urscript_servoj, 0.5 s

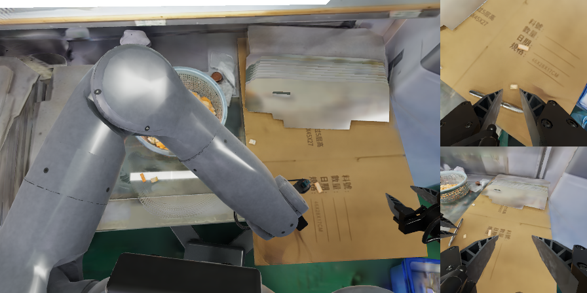R joints 45 65 -31 -123 9 39 69, 255 -406 171, 66 26 -70, 37 -93 0, 59. L joints 172 103 -144 -106 -151 1 48, 228 -170 57, 24 -24 -94, -71 -71 1, 29. Camera 95 -22 824, 33 4 -94, 11 -99 0
servoj([0.7870, 1.1388, -0.5432, -2.1461, 0.1583, 0.6819, 1.2034]) # right
rq_move(72) # right
servoj([3.0040, 1.8002, -2.5194, -1.8459, -2.6387, 0.0190, 0.8428]) # left
rq_move(166) # left

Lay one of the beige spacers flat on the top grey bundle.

servoj([0.7808, 1.1346, -0.5433, -2.1444, 0.1606, 0.6788, 1.2010]) # right
rq_move(70) # right
servoj([3.0341, 1.8519, -2.4698, -1.7845, -2.6095, 0.0217, 0.8017]) # left
rq_move(167) # left
